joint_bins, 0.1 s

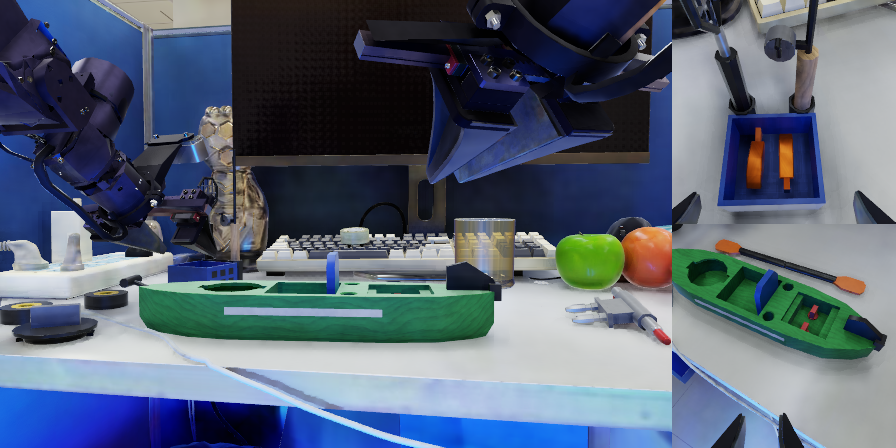R joints 55 65 35 -8 27 18, 256 -83 131, 75 30 -58, 38 -93 0, 17. L joints -12 121 80 7 12 10, 561 162 60, 73 -36 -58, -43 -90 2, 74. Camera -33 -16 111, 100 0 -4, 0 -100 0

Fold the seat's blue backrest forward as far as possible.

128 128 128 128 128 128 46 125 125 125 126 135 134 181
